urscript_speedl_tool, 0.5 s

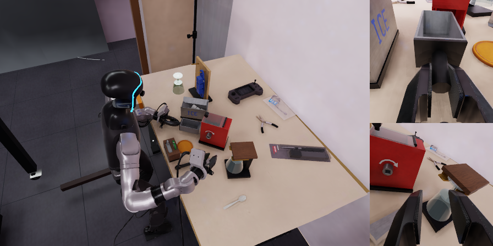R 106 775 469, 59 19 79, 79 -34 -51, 30. L -43 931 769, 94 20 -29, -29 -1 -96, 17. Camera 965, 0 77 64, 100 0 0

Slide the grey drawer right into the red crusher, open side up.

speedl(in_tool([0.000, 0.000, 0.000, 0.00, 0.00, 0.00]), a=5) # right
rq_move(160) # right
speedl(in_tool([0.002, 0.016, 0.013, -0.11, 0.00, 0.01]), a=5) # left
rq_move(255) # left
